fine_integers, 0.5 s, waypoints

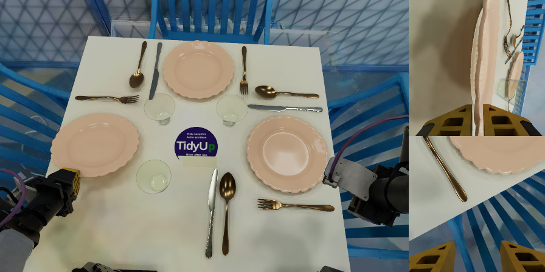R 191 -289 161, 16 -6 -98, 87 -46 17, 34. L 244 345 75, 82 -21 -54, 52 -13 84, 5. Camera 93 25 698, 38 1 -92, 2 -100 0
19072,-28883,16055,25696,15559,1685,3380,24369,34535,7454,17629,13822,7503,451

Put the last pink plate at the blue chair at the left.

19075,-28872,16056,25699,15568,1710,3364,24607,35097,6665,17744,13745,7822,1740
